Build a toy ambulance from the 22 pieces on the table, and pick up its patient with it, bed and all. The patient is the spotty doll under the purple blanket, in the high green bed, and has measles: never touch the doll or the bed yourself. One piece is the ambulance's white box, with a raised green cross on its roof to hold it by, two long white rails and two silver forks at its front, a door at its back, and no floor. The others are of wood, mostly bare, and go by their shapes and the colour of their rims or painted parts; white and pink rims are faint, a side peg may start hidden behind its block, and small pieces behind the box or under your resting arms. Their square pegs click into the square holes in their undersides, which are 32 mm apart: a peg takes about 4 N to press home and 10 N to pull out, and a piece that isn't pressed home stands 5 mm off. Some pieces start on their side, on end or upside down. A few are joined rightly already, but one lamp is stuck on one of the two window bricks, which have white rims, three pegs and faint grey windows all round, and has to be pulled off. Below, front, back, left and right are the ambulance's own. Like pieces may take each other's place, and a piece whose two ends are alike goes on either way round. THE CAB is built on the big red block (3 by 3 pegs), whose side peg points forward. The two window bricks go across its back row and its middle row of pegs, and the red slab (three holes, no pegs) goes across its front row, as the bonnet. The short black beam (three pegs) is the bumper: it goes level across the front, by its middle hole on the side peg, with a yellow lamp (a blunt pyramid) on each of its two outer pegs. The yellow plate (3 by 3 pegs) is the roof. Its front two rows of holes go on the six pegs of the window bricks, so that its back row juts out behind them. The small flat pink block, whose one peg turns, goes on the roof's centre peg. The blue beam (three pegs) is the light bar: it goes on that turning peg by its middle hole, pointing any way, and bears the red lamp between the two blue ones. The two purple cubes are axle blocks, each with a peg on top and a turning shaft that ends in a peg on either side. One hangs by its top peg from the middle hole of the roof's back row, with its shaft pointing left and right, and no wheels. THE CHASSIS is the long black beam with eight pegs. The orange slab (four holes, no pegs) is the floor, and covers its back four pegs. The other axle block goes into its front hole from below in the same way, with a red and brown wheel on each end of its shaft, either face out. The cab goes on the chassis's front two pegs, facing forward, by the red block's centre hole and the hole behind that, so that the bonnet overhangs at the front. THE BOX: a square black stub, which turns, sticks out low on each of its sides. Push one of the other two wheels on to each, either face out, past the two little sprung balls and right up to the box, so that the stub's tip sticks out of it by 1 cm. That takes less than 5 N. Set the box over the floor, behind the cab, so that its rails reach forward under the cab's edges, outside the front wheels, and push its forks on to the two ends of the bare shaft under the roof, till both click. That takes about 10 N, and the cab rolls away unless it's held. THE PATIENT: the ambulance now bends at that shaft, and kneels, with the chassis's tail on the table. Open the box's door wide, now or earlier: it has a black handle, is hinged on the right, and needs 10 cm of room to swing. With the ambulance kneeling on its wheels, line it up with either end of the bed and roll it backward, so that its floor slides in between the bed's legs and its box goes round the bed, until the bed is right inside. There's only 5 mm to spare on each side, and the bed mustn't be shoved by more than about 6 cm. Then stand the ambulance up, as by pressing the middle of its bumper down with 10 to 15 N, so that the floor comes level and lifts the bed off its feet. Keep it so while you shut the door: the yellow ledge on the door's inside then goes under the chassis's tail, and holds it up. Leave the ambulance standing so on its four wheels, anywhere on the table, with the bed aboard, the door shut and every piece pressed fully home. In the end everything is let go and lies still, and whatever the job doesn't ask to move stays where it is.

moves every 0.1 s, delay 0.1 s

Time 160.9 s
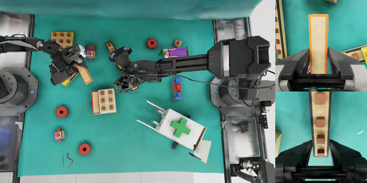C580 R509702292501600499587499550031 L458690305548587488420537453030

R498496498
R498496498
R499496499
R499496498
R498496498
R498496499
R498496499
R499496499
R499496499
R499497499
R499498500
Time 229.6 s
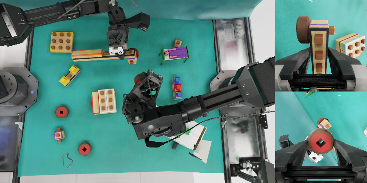C580 R514647283508573568451562439051 L499675316518587453492454412031

R466523505512507504490
R470520507511506504490
R477520515509507503490
R482520524508508502490
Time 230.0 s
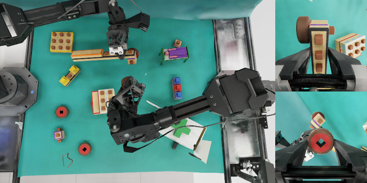C580 R504657284512563577446569452051 L499675316518587453492454412031

R491519533506509499490
R497515535504509498490
R500509528503507498490
R500505523502506499490
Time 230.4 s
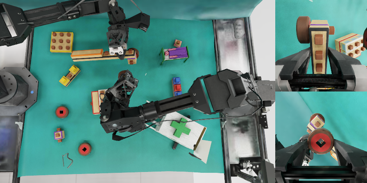C580 R502665295522558578444573461051 L499675316518587453492454412031

R500504519501505500490
R500502516501504500490
R500501516501504501490
R500500514501503501490
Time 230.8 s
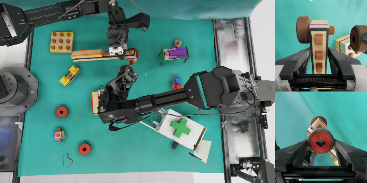C580 R503668299527557578444575464051 L499675316518587453492454412031

R499499510
R499498509
R499496510
R500495509
